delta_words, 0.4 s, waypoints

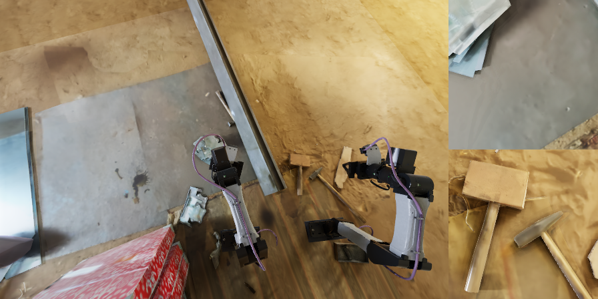R 563 786 179, -4 89 45, 100 0 10, 90. L 13 862 207, 6 89 45, 97 5 -23, 90. Camera 1204, 0 95 30, 100 0 0

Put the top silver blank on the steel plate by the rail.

L left 11 down 123 away 118 tipnear 1 cw 29 tipleft 3
